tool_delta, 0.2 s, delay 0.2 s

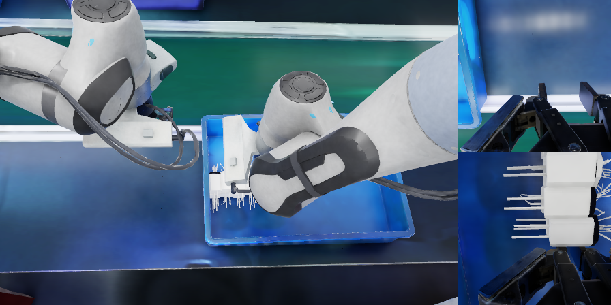R 117 830 349, -5 100 -2, -5 2 100, 14. L -136 718 387, -1 100 0, -100 -1 -5, 42. Camera 857, 5 89 45, 100 -5 0

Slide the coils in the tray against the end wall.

R464495467502501500540 L500500500500500500499
